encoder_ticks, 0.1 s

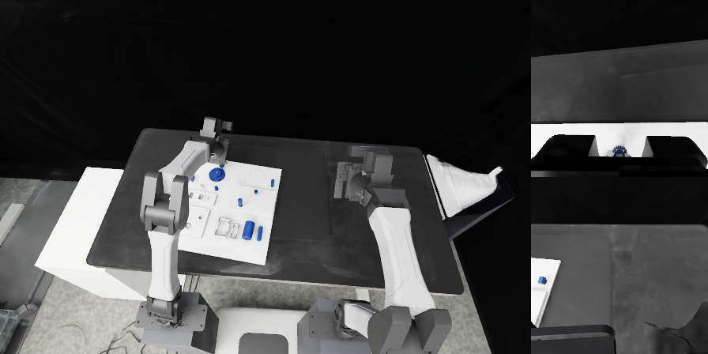R joints -1 72 70 -42 -1 0, 332 -250 207, 72 1 -69, 1 -100 -1, 72. L joints -8 125 101 -29 0 0, 525 175 52, 59 -8 -80, -15 -99 0, 12. Camera -118 -5 913, 56 1 -83, 5 -100 3
2042,2871,2845,1574,2038,2044,72,1955,3475,3200,1716,2050,2054,12

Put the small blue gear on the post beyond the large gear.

2042,2871,2845,1574,2038,2044,72,1957,3482,3175,1741,2054,2053,0
